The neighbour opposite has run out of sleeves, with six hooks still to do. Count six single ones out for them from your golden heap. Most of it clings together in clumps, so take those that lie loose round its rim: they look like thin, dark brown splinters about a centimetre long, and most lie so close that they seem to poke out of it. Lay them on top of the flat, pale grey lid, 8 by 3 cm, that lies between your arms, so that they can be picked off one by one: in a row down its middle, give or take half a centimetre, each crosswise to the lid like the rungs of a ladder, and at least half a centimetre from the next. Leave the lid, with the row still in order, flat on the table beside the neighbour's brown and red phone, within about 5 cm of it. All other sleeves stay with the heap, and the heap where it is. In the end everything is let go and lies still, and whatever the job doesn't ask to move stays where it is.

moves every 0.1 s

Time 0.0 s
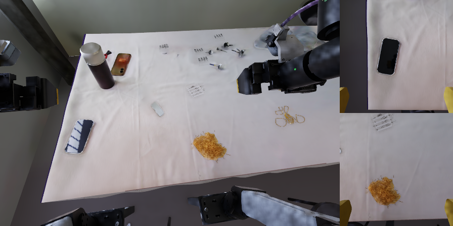C560 R561569315495590544599500512093 L423569297494590544599499515093

R500506500499500500460
R500512500498500500460
R499528500495500500460
R498539500493499499460
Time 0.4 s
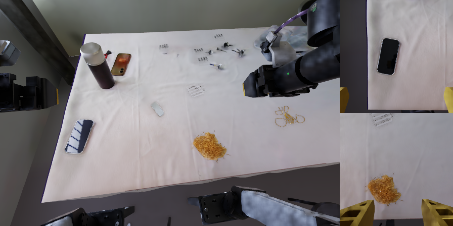C560 R561575315495592539599501512035 L423569297494590544599499515093

R497551501490499498464
R495556503489498498484
R495561505487498497500
R496566507485499497500
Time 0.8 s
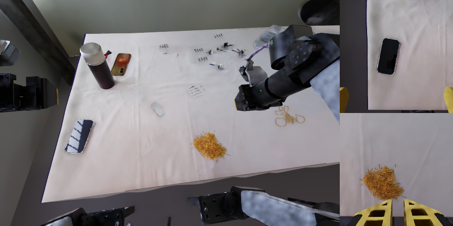C560 R560594314495597524599502514007 L423569297494590544599499515093

R496569507484499496500
R495568506484499496500
R496564505486500496500
R496561504488500497500
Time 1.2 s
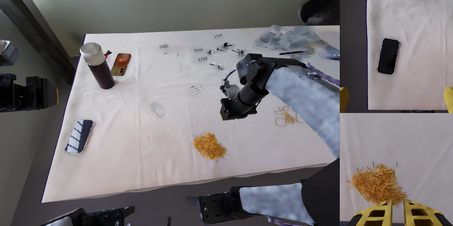C560 R558617316497600505599502517007 L423569297494590544599499515093

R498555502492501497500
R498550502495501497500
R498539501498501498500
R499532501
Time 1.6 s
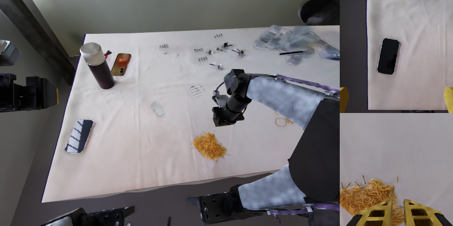C560 R557632317498600500598502517007 L423569297494590544599499515093

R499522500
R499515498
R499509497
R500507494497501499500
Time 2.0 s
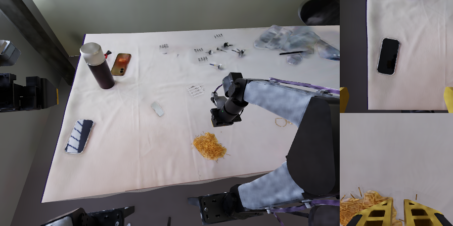C560 R557635319498600504599501517007 L423569297494590544599499515093

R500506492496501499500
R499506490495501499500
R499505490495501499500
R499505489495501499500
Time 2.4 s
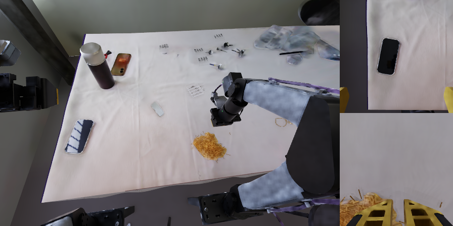C560 R557636319498600504599501517007 L423569297494590544599499515093

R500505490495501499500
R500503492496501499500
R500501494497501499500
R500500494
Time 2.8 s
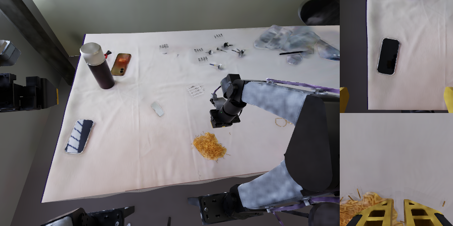C560 R557637318499600501599500516007 L423569297494590544599499515093

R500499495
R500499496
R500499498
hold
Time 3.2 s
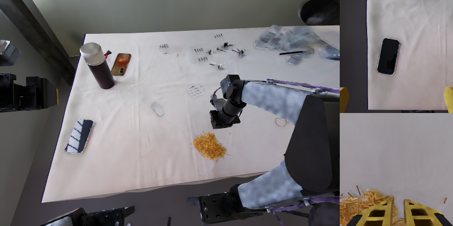C560 R557637316500600500599500516007 L423569297494590544599499515093

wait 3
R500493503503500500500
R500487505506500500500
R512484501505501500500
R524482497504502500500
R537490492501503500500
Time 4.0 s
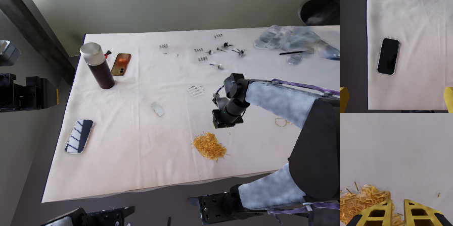C560 R560635316500600501599500513007 L423569297494590544599499515093

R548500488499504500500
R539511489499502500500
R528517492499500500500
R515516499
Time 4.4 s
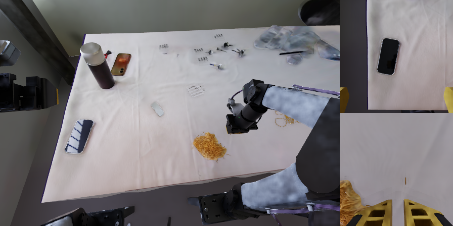C560 R572637311499600497600501505007 L423569297494590544599499515093

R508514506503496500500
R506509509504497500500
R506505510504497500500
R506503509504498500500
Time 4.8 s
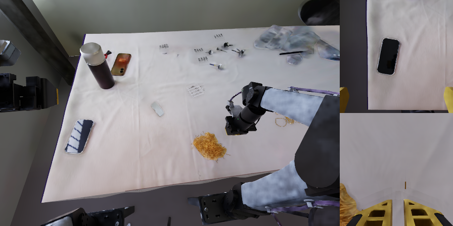C560 R572640311499600497600501507007 L423569297494590544599499515093

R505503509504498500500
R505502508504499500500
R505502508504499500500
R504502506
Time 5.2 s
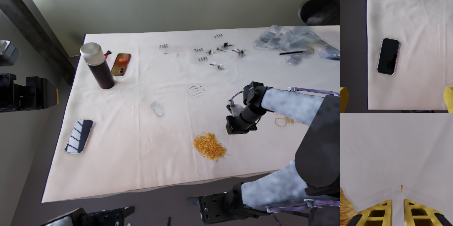C560 R574640312500600499600500508007 L423569297494590544599499515093

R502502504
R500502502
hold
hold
